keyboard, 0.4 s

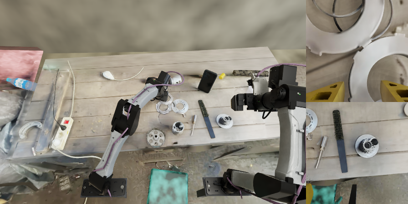R 376 587 356, 0 89 46, 100 0 1, 94. L 37 882 592, 13 92 36, 96 -2 -29, 34. Camera 898, -1 85 53, 100 1 0

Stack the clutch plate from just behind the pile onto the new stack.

L> s1
